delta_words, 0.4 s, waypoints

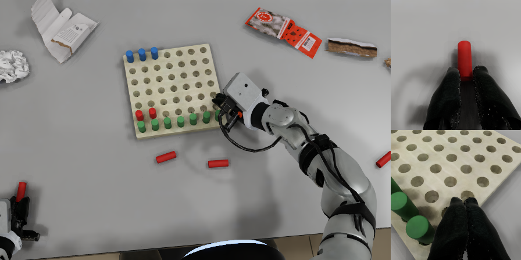R 47 940 401, -70 50 51, 59 -1 81, 0. L -334 954 198, 4 52 85, 100 -1 -4, 12. Camera 963, 0 94 34, 100 0 0

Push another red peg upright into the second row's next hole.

R right 1 down 7 near 4 tipnear 2 tipright 1 L up 40 tipaway 0 close 12
